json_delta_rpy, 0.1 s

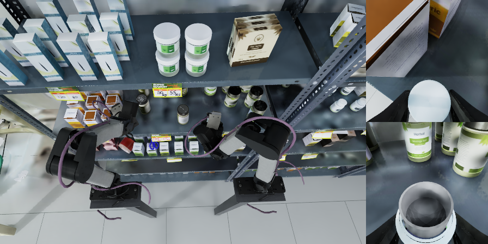R 312 -130 54, 92 -17 -35, -19 -98 -1, 46. L 311 295 49, 51 31 -80, 56 -83 3, 38. Camera -158 25 905, 48 -2 -88, -4 -100 0

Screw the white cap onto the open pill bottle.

{"right": {"position": {"x": -4.1, "y": 24.5, "z": 4.2}, "rotation": {"roll": 0.2, "pitch": -0.3, "yaw": 1.3}, "grip": 0.35}, "left": {"position": {"x": -18.7, "y": 12.0, "z": 11.2}, "rotation": {"roll": -2.6, "pitch": -0.7, "yaw": -3.2}, "grip": 0.26}}
